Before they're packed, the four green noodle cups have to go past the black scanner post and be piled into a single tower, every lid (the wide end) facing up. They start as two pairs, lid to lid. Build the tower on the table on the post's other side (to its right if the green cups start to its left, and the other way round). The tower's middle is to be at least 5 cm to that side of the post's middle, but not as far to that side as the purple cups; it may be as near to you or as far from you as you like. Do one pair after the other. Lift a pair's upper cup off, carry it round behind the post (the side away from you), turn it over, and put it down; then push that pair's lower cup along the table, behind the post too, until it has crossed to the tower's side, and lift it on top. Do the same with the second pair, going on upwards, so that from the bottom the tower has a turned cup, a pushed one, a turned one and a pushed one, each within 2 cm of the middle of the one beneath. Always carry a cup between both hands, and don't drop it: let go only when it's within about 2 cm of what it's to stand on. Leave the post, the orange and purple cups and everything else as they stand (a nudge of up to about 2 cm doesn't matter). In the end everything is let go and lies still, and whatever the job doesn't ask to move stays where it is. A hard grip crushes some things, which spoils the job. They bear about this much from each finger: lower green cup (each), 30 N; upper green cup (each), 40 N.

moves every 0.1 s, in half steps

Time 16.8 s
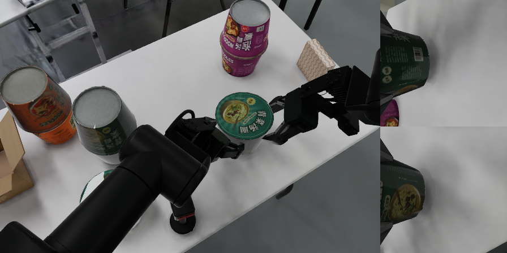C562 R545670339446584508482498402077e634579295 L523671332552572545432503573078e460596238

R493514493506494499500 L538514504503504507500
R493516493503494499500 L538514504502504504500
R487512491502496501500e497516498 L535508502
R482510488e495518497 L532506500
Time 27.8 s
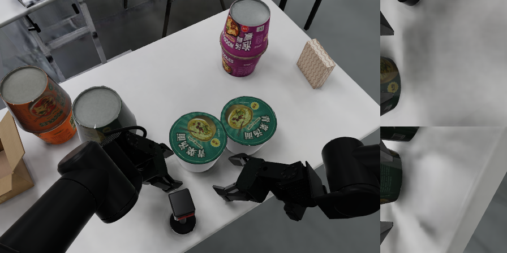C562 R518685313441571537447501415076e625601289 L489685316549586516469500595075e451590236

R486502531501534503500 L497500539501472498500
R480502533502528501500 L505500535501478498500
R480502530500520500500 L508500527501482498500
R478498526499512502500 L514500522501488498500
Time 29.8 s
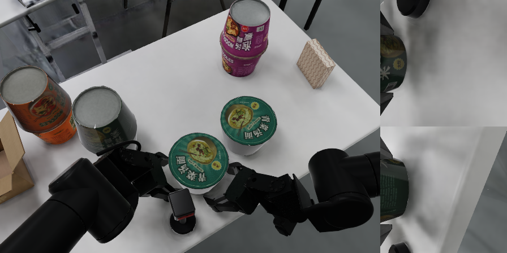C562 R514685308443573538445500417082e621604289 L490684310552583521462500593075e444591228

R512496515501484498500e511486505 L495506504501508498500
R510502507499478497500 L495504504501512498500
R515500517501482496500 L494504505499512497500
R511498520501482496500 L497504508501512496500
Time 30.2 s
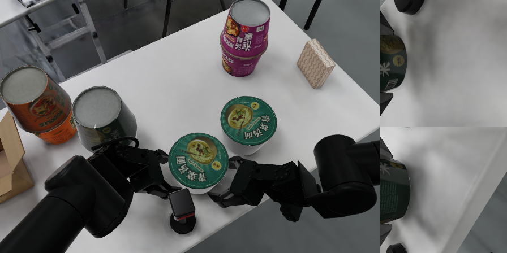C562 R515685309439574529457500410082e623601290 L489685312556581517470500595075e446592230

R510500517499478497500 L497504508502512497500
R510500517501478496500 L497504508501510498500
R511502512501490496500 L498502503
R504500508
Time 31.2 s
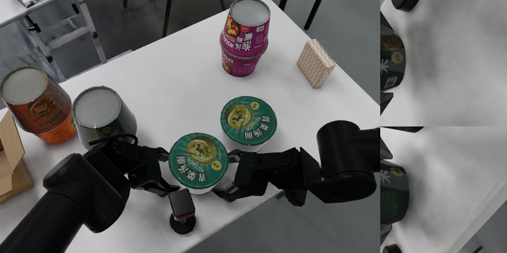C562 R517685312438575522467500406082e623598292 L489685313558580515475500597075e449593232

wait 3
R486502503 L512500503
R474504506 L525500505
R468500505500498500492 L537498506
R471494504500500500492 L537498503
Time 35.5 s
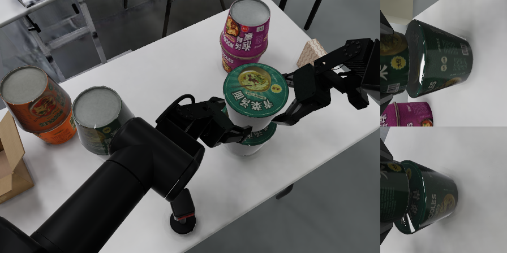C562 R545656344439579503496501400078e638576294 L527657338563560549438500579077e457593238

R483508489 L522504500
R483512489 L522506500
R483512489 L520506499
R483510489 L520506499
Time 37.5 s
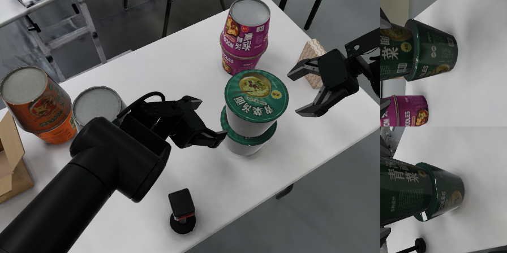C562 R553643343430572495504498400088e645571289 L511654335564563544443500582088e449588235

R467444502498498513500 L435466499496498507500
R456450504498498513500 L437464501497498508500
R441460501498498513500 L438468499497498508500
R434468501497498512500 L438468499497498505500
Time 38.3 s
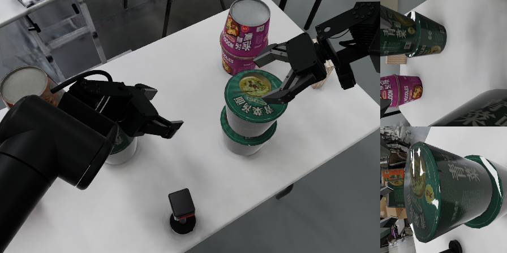C562 R532632343422562492506495400088e637573295 L488643334558569543440500580088e440578231

R424488502498496506500 L450482495497496505500
R425490500 L447484496497496505500
R425490500501498503500e449524521 L450486495497496505500
R423488499499498504500e448524520 L446488495497496505500
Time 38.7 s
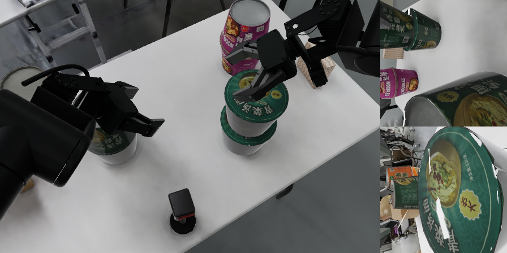C562 R518631344420560491508495400088e627576300 L479640333555572543439500579088e438574229

R425492497499498504500 L446488495498496503500
R427496497 L446490495498494503500
R426492498502496501500 L445492492498494503500
R425492497 L445492492497494505500
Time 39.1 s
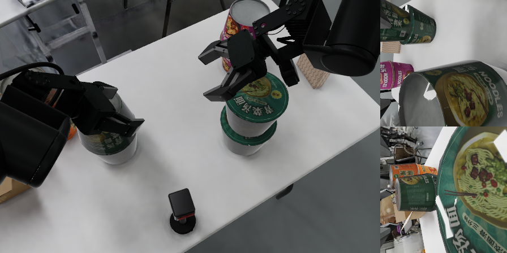C562 R502630343419558489510495401088e615579303 L467637331552574543436500577088e435572226

R424496494500496500500 L442494492497494505500
R427500494501494498500 L445494492498494503500
R427502494 L444496491498494503500
R425502493501496498500 L444496491498494503500
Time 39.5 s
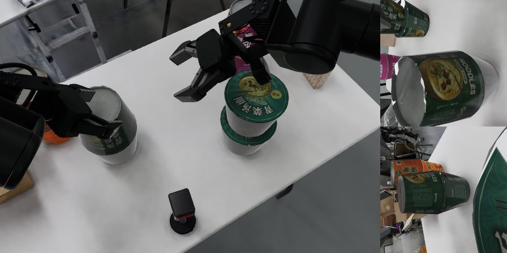C562 R487630342420559487513496401088e602580306 L457636329548576543433500574088e433570224

R426504491503496499500 L444496491499494502500
R427506489503496499500 L442496489499494502500
R457504492 L463498494
R461506493502496501500 L469498496499496502500
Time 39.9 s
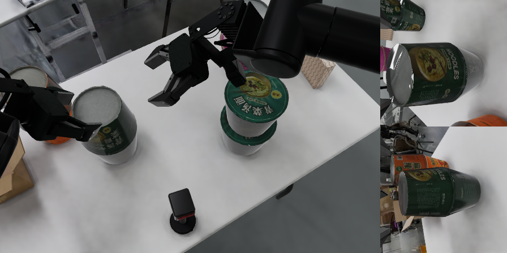C562 R476631341421559487515498401088e590581306 L448635327546577544431500572088e432569222

R459508496 L467500492499496502500
R452510489 L461500493
R473504494 L476500496
R481504496502498501500 L482500498499496502500
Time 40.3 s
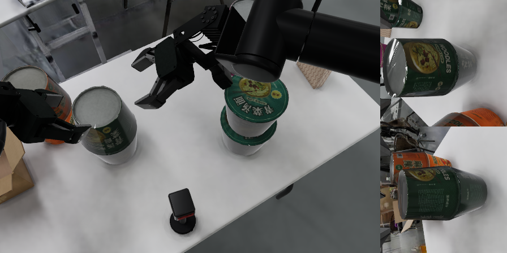C562 R469633340421559486516498401088e584582305 L443635326545578544429500571088e431569221

R478506497 L479500495
R476508493 L477498494
R481508492500498500500 L481500496
R485506494 L485500497
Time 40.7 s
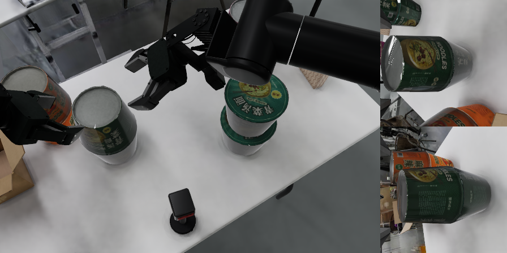C562 R466634340420559486516499401088e580582304 L440635325544578544429500570088e431569220

R485506494502498501500 L485500497500498500500
R485506494 L485500497
R485508494 L485500497499496502500
R489504495 L491500499
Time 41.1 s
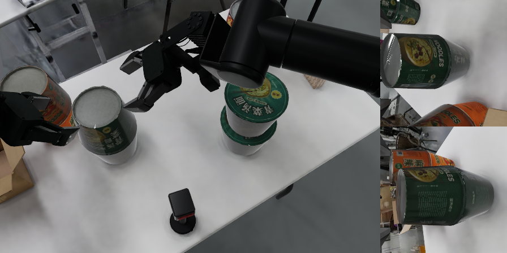C562 R463635340420559487517500401088e578582303 L437635325543578545428501569088e430569220

R495502497 L496500499
hold
hold
R498500496
R498500496
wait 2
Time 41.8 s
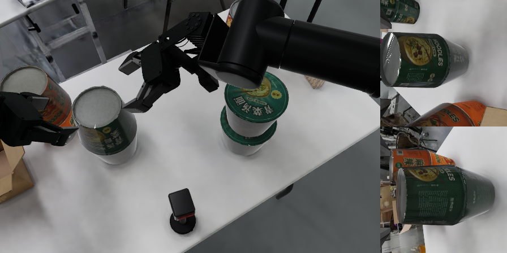C562 R463635339420559486517500401088e577583303 L437635325543579545427500569088e431569220

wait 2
R492524502499498502500 L509520504500502500500
R483546503499496504500 L518542510
R487564501 L520560509500504500500
R494566501 L514564505
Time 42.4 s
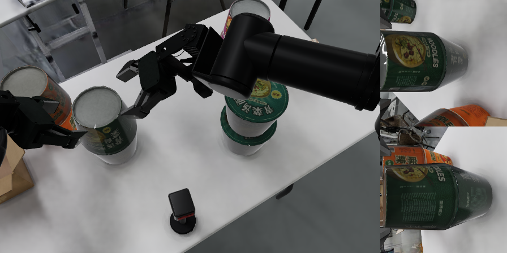C562 R460643340419557485519501402088e572587300 L439643326543578545428500570088e432572222

R503562499 L503564502
R508560498499500502500 L502562501
R511552498 L498556499
R513548499 L497552498
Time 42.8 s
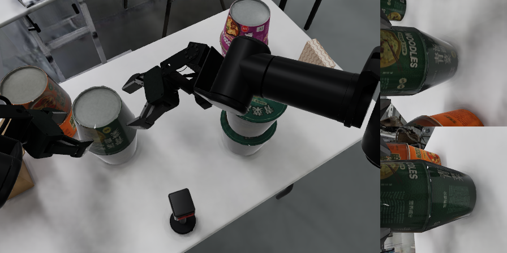C562 R462654339419556484519501402088e568591296 L439654326543578545428500570088e435578225

R488530492 L513536509
R469520486 L531522521
R467500485500498500486 L531502521500502500486
R481492492500500500486 L519494511500502500486
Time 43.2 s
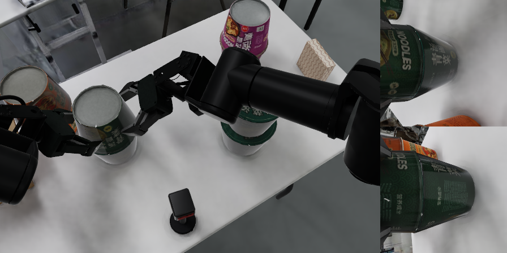C562 R458658337419557484519500402084e562592293 L442657329543579544428500570084e438580228

R489490498500506500489 L512492508501496498489
R489492495499510502492 L516496508501492498493
R491476489498504503492 L521480505501496496495
R492460483496498502493 L526462501500502493500
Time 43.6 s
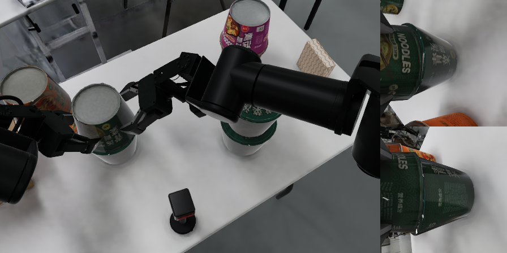C562 R458656338419558488514499401081e566592295 L442656328540579545425501566078e437579226

R496442478492498502494 L529446496502502487500
R498434474489498502494 L532438495504502483500
R494454481493496503504 L527458499503502488500
R489474488499496504500 L522478507503504495500
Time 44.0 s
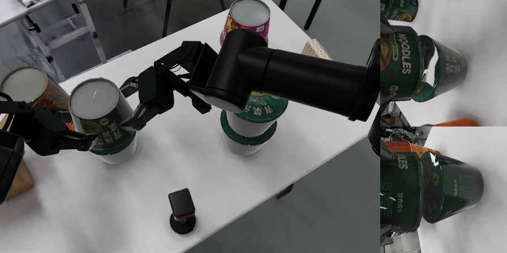C562 R459649336420558485514494401081e571589299 L444649327545577546424506565077e434576223

R488486489 L520490506
R487486487 L520492506
R487488487 L520492506
R488488489 L520492506
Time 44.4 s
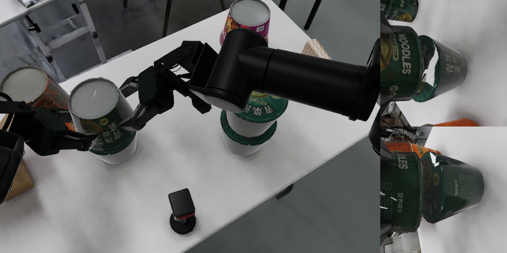C562 R459649336420558486514495401081e572589299 L444649326545577546424506565077e433576222

R488488489 L520492506
R488488489 L519492508
R498464474489496502500 L531468494501502484500
R507440461478496500500 L541444482499500473500
R512422457474496502500 L549430478499498466500
R515422457473498501500 L552430477498496464500
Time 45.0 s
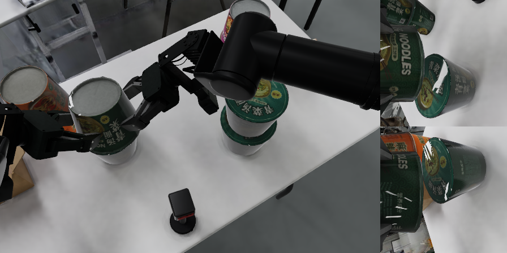C562 R464641330422558477513479403080e576586302 L448640321556569546424521562077e430574218

R520428453468498500500 L558436474496496463500
R523430455467500499500 L560438476494494462500
R528436459466502501500 L565444479493492461500
R529438461466502501500 L566448482490492462500
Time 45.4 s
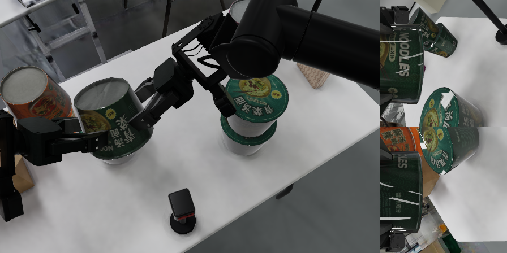C562 R471631324423553466509456411080e583583304 L457630316568556547427544553077e427574212

R532448466464504500500 L571456485486492464500
R533452469464506500500 L571458488485492465500
R535456473461508500500 L572462493484492467500
R536460476461510500500 L573464496482492466500
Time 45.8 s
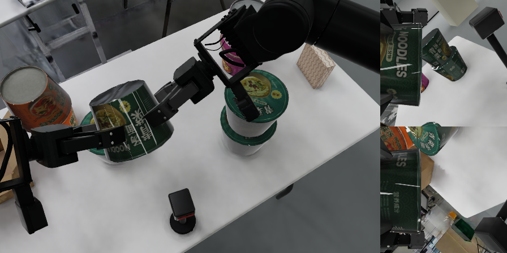C562 R480625320422546458501434425080e590583305 L467624313575546547435566538078e427575211

R538464480462512499500 L573468499481492468500
R538468483463512497500 L574472502478490468500
R538470487463512497500 L574474505476490471500
R537472491463512497500 L572474508476490471507
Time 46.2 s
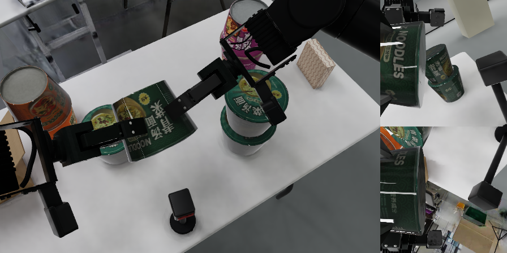C562 R490621319420540456489418444080e596585305 L478621312578541547446582518078e428578212

R537470496463514497500 L568474510475492473500
R534470499466514496500 L568474510473492472500
R534474504467514495500 L568476514473492472500
R533476505468514493500 L567480512473492472500
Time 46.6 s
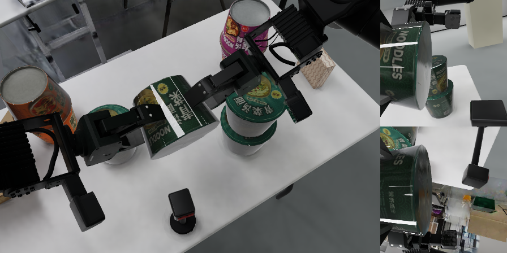C562 R499619321417536458478409466080e602586304 L486619314580538546460591495079e430580215

R530478509470514491500 L565482515472492474500e521526522
R528482509469512489500 L563484518472492474500e521526522
R525484512470512487500e513478506 L560484522472492474500
R524482514473512486500e515474506 L558484525472490474500
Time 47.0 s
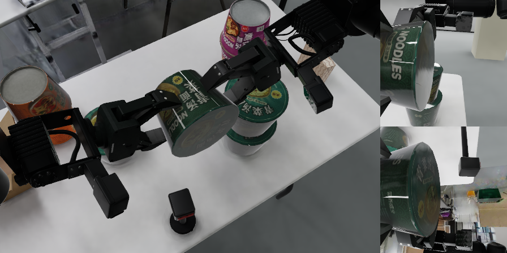C562 R507617325416537460465407488080e606584304 L494618317582536545475593472079e433584218

R523486516475512483500 L560486526472490474500
R520490516476512481500 L559488523472492474500
R518492520477512480500 L558488525472494474500
R520492521479510478500 L559488528472492474500
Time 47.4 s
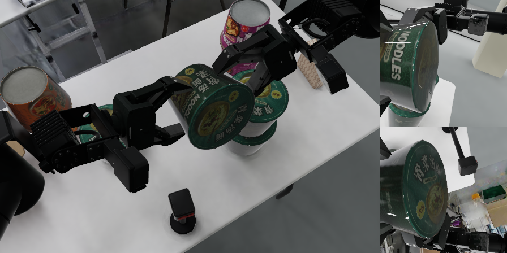C562 R514617331419544462450414508080e609580305 L500618322583533545493586450079e436586221

R520492521480510477500 L556488531472490474500
R517494521480510477500 L556490528472492474500
R516496518481510475500 L556490528471492475500
R516498518484510474500 L552492530470490477500
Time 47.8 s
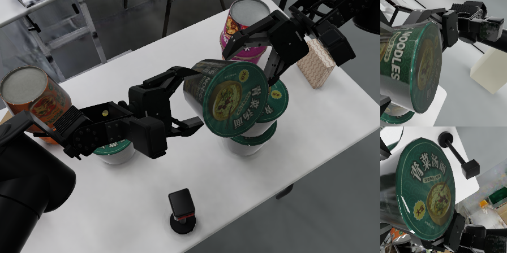C562 R520618339425555464435428526080e611576305 L506619328583531546511572432079e439589224

R516496516485510473500 L552490530470490480500
R516496516484510470500 L553492529470490480500e525518520
R515496513484508470500 L554490527469492481500e527514521
R514494515486508471500 L552486526469492481500
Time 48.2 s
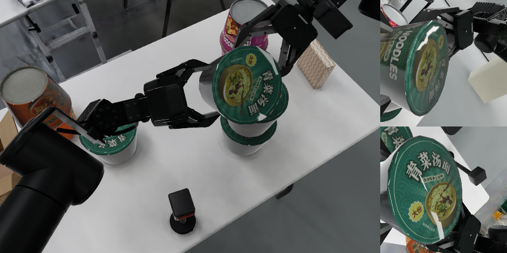C562 R527620345437569464423450539079e613571306 L512622333583534545525551417079e443591227

R515494513489508470500 L551484528470492484500
R515496510490506469500 L551484525469494486500
R516496508490504469500 L551484525469496489500
R513498509491504467500 L548486525470496491500
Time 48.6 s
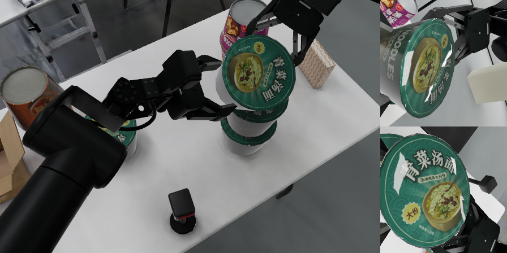C562 R534621349454580463416474548079e611567307 L519624337583539540532526409079e447589232

R513500509491504467500 L546488524468496493500
R514504507491502467500 L548488523466498494500
R508514503494500474500 L541494521475500495500
R498518499495500482500 L531498519486500495500
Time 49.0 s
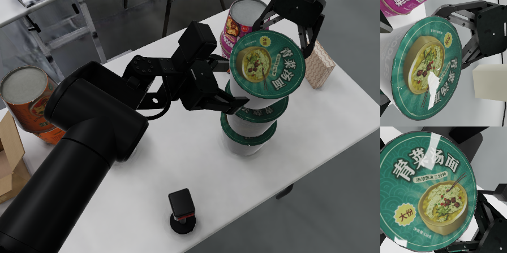C562 R540624353471587460415496553079e606565308 L524627339583546531533503406079e454587239

R493518493495498489500 L527502514491500496500
R488512489496496495500 L524496511
R485512487 L520496509
R480512487 L518496510
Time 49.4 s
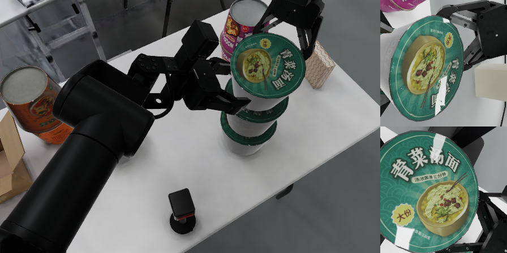C562 R542627353475588459416501554079e603566308 L525630340583547529533499406079e457587241

R481516485498496503500 L519498508
R481516485498496503500 L517498507
R480516484498494503500 L517502507
R480512484498494503500 L515504506
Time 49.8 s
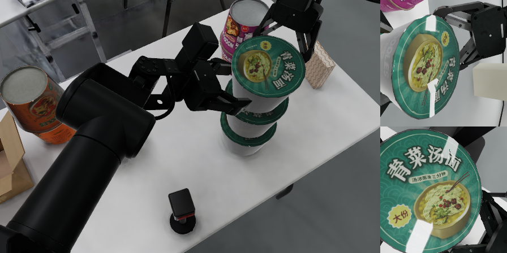C562 R542629354475588460416501554079e603567308 L526630340584546529533500406079e458588241

R477508484498494503500 L514504505
R478504483498494503500 L514502505
R478502483498494503500 L514500505
R478500483498494503500 L512500503
R478500483497494505500 L512500503
R478500483497494505500 L512500503
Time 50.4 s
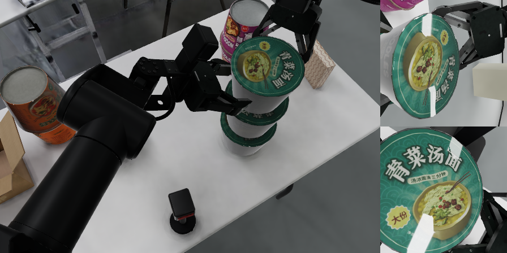C562 R542630354475588460416501554079e602568308 L526631340584546529533500406080e458588241

R478500483498494503500 L512498503
R478500483498494503500 L512498503
R478500483498494503500 L512500503
R497500501498500503514 L490498490500494500514
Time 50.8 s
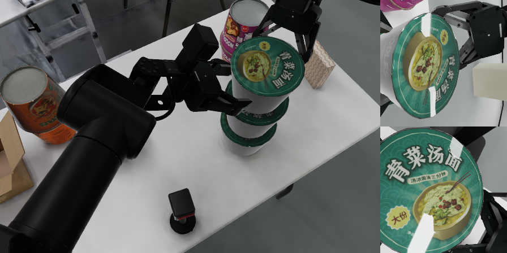C562 R542630354475588459416501554080e603568308 L526631340584546530534500406081e457588241

R515500517498506503510 L470498477500488500509
R536514518496516507506 L447512481499490509506
R549528507493524510500 L440526496498492518500
R553538490492524512500 L442528504497492522500
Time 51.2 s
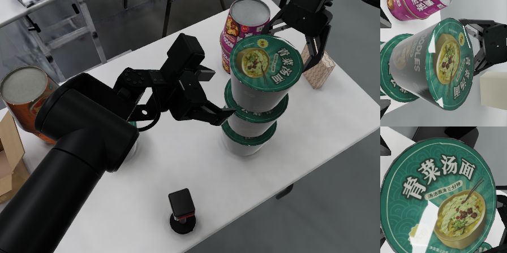C562 R547634355465585460422497563089e608570307 L516634338578552535540502408089e450587236

R549538485492524512500 L437530503496490524500
R546540478492524512500 L436530502496490524500
R544540474493522510500 L436530502497492522500
R540540469493522510500 L435528499500492522500
